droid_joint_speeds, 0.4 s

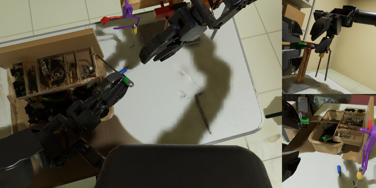R joints -102 -51 103 -93 -166 62 -27, 370 -52 240, -17 67 -73, 20 -70 -69, 45. L joints -88 77 -134 -140 -22 7 31, 331 37 231, 53 -85 0, -23 -14 -96, 15. Camera 156 24 780, 23 -5 -97, -23 -97 0

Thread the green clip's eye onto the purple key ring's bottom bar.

[-0.21, -0.04, 0.12, -0.25, -0.05, -0.35, -0.18, 0.44, 0.14, -0.13, 0.17, 0.10, 0.29, 0.00, 0.20, 1.00]
